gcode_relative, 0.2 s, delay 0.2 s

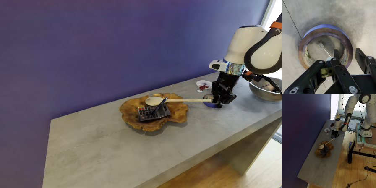R 439 162 22, 3 7 -100, -94 34 0, 36. Camera 146 739 442, 74 -39 -54, -49 -87 -4

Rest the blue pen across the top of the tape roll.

G91 G1 X6.5 Y15.1 Z35.8 A-0.9 B0.2 C2.1 S35.8
